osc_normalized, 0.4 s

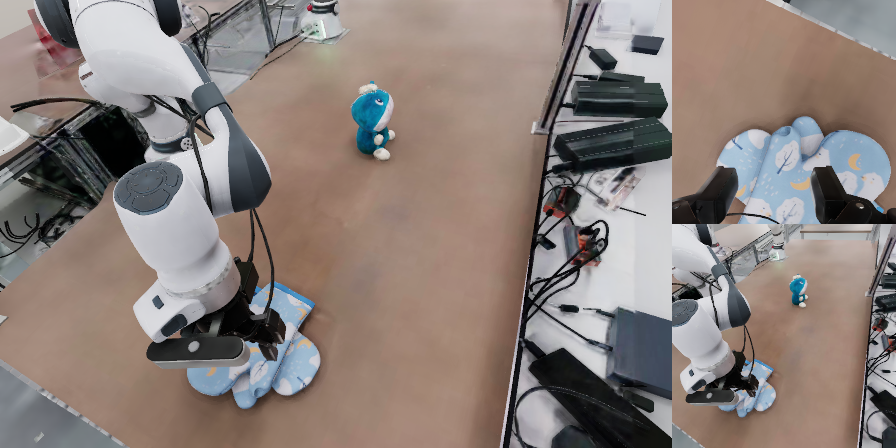R 588 -471 143, 6 -9 -99, -91 -41 -2, 58. Camera 878 -598 740, -34 56 -75, 90 41 -11

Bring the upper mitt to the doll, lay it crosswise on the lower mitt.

[-0.001, 0.004, 0.006, 0.005, -0.007, -0.002, -0.99]
